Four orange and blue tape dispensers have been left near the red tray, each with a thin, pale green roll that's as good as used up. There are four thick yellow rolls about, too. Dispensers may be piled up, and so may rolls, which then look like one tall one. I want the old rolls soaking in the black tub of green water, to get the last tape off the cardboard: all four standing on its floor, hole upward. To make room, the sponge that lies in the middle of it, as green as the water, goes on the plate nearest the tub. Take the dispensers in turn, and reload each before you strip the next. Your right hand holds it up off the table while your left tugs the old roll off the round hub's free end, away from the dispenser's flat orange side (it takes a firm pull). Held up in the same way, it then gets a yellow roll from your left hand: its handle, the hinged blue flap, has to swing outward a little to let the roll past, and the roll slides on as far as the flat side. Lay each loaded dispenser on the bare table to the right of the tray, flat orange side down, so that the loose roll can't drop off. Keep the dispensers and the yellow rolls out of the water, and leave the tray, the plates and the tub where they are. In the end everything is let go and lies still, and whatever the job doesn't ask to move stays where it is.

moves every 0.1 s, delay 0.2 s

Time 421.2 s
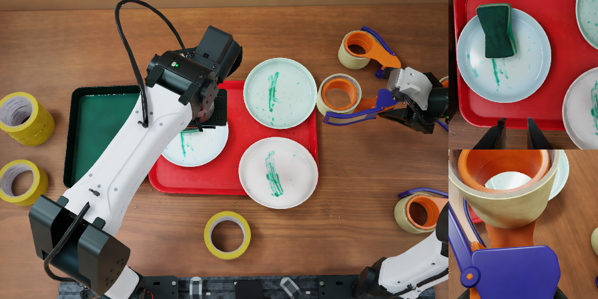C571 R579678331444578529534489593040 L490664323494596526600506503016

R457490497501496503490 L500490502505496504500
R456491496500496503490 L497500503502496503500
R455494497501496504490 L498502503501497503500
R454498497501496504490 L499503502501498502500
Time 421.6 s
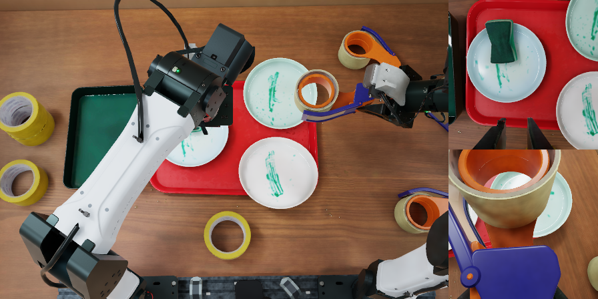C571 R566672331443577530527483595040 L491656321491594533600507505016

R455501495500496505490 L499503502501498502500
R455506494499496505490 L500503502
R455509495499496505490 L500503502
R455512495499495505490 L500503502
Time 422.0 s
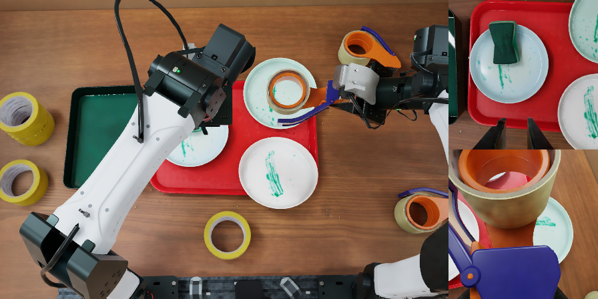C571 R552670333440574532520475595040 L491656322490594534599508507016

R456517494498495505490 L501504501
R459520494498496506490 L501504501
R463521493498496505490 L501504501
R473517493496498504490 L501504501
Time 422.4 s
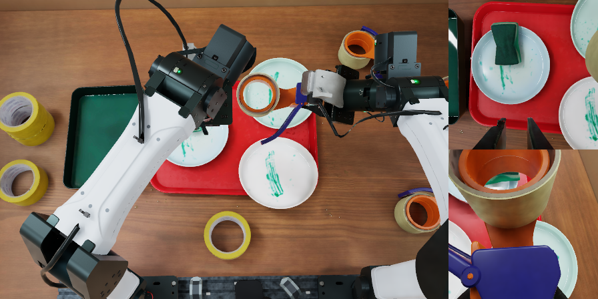C571 R538673333436570532513469594040 L491656322489593534599509508016

R479517494496498504490 L501504500
R482519496496499503490 L500504500
R483522495495498503490 L500504500
R485523495494498502490 L500503500
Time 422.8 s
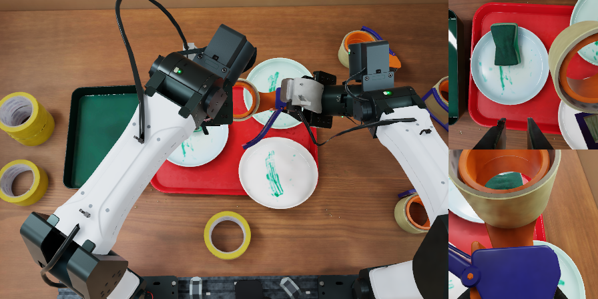C571 R529676333432566532511466593040 L491656322489593535599509508016

R488523496494499502490 L500503499
R489523496494499502490 L500502499
R490524495493499502490
R490523495493499501490
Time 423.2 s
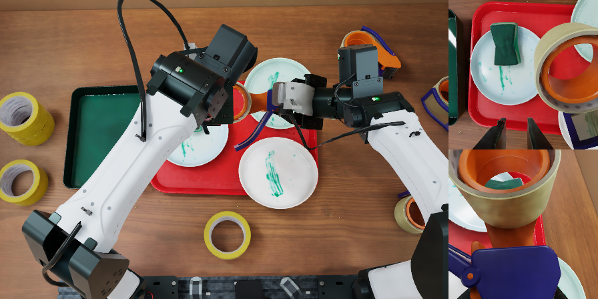C571 R525678333430564532510464593040 L491656322489593534599509508016

R490523495493499501490
R491522496494499501490
R494521496494499501490
R496520496493499501490
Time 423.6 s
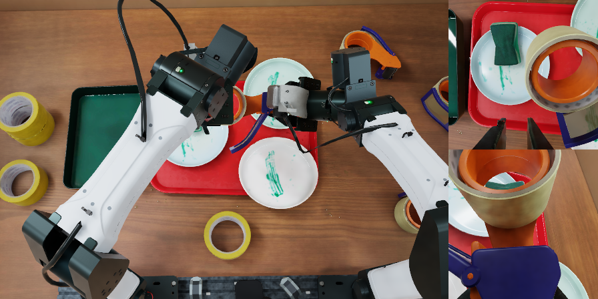C571 R523680333429563532509463593040 L491656322489593534599509508016

R496518496493500501490
R496517496493500501490
R496516496494499501490
R497516496494499500490
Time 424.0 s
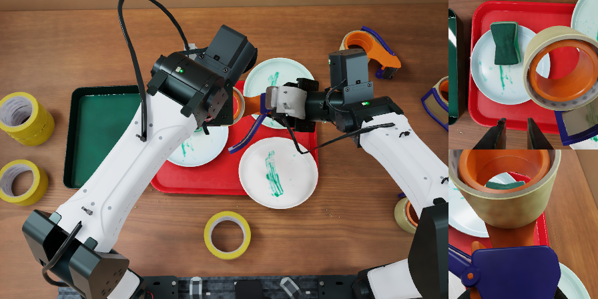C571 R522681333429563532509464593040 L491657322489593534599509508016

R497514496495499500490
R498507497497499501490
R498502497
hold
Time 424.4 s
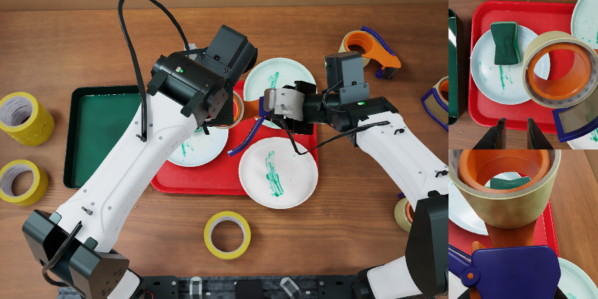C571 R522684333429565529509468594040 L491657322489593534599509508016

hold
hold
hold
hold
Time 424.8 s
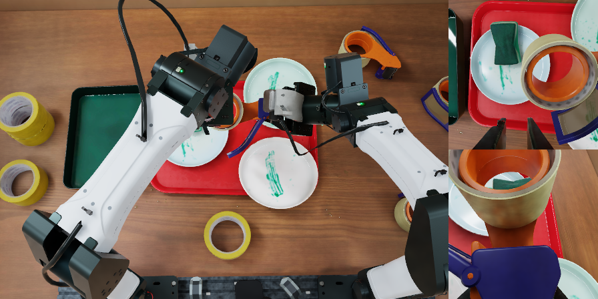C571 R521685332429564528508469595040 L491657322489593534599509508016

hold
L500509505500501499500
L499519510501503498500
L498525512501503498500
L496523510500503499500
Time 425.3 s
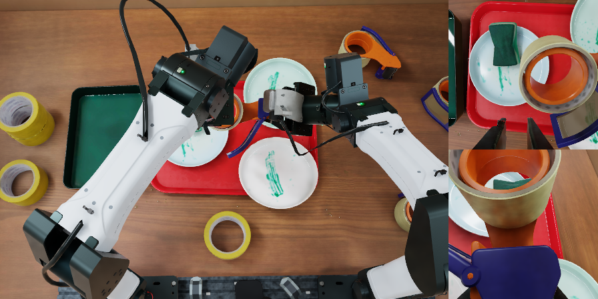C571 R521685332429564528508469595040 L492659323489593535599509507016

L493514508
L493511508
L494510508
L494509507
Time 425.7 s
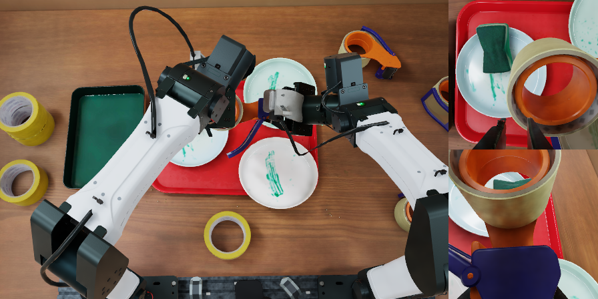C571 R521685332429564528508469595040 L492666326492593535600507504016

L494509506
L494509506
L494508506
L494509506
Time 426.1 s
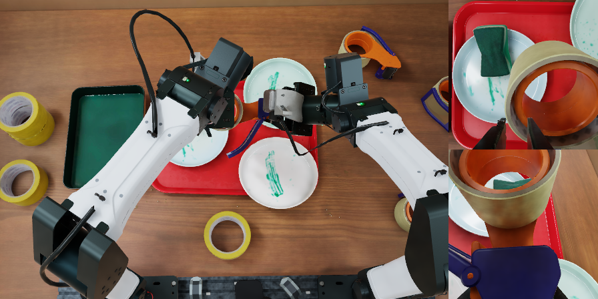C571 R521685332429564528508469595040 L492669327492593536600507504016

L494510507
L494510507
L495508505
L495505504
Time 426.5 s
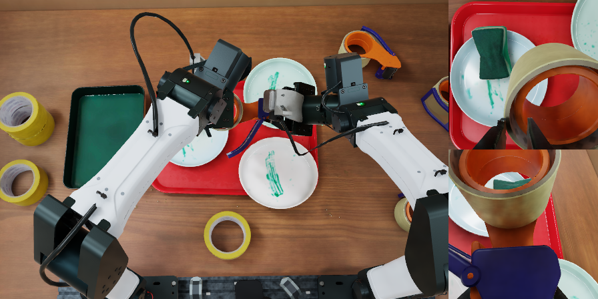C571 R521685332429564528508469595040 L492671328493593536600506504016

L495504504
L495504504
L495504504
L495504504
L495503503
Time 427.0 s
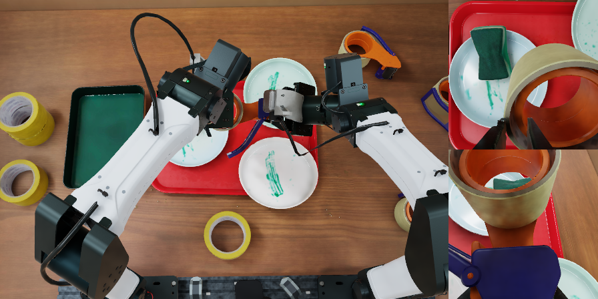C571 R521685332429565528509469595040 L492672328493593536600506504016

L496502502
L499499501500501501484
L500498500501501500484
L501498500501501500495
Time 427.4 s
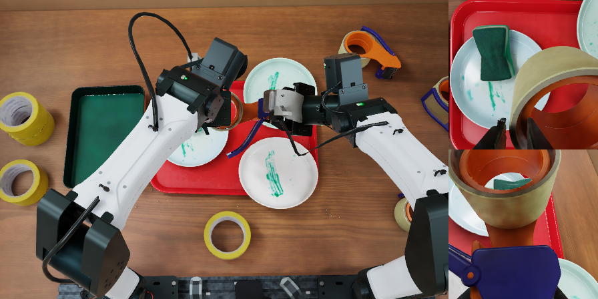C571 R521685332429564528508469595040 L491673329492593535600507504011

L501498500500501500495
L501498500500501500495
L501498500
L501498500
L501498500
L501498500
L501498500
L501498500
L501498500
L501498500
L501498500
L501498500
L501498500
L501498500
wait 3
R500500501500501498490 L499494500
R501500501499503497490 L498489499502501499495
R501501502499504495490 L496484498
R502501502499505492490 L495480498503501498495
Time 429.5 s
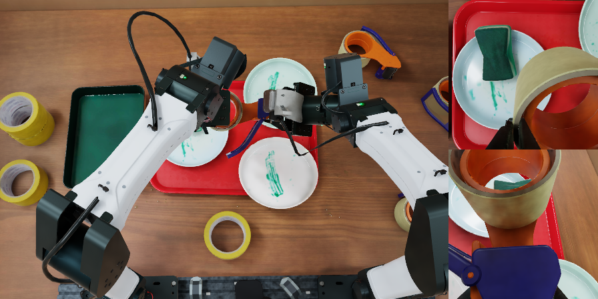C571 R521685332428564527509470595040 L490673329492594534600507504005

R503500504500506490490 L494473498504501498495
R506500507501508489490 L493468499506501497495
R508501508502509488490 L494463499507500496495
R510504508501509487490 L494460498508500495495
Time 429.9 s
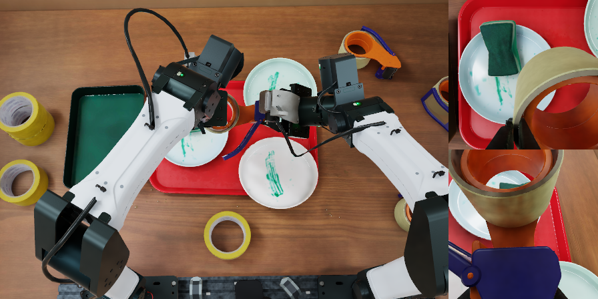C571 R519684330429566525508473596040 L488671328490594532600509503005

R513507510501510487490 L496459497508500495495
R515511511501510487490 L498457496508499494495
R516514511501510487490 L500458494508499494495
R519517512500511487490 L501459494508498493495
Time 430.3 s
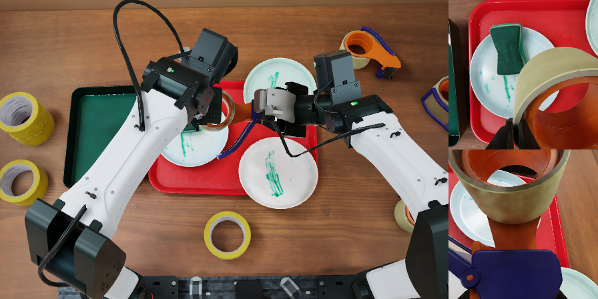C571 R517681329429566525508472596039 L486666327489594533599511502005

R520519513500511487490 L502460493508498493495
R520520513500511487490 L503460493508498493495
R522522514500511486490 L493466492506501493495
R523524514499511486490 L483472491504505493495
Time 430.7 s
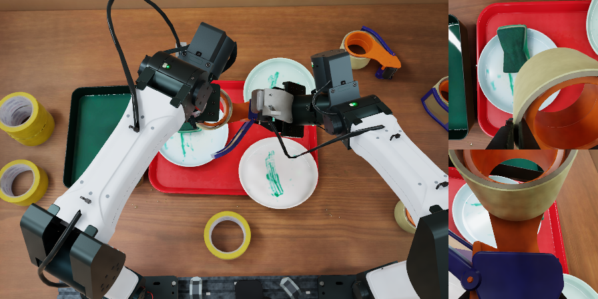C571 R515679328428565525507471596039 L485662326488594533599512502005

R523526514499511485490 L473481489502510494495
R525527515499511485490 L463489488500513497495
R528529516500512485490 L458496487499514501495
R532530518500513484490 L449502490499515506494
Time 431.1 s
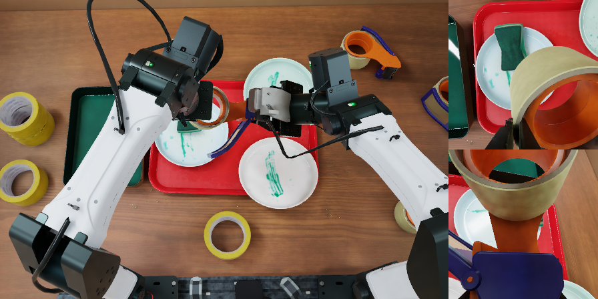C571 R513677328427564524506471596039 L482659325497595531600504497006

R534530519500513484490 L439507490499515510494
R537530521500514484490 L431510489498516514494
R541530524500516484490 L424512489498516518494
R546532528501518483490 L417516488498516522493
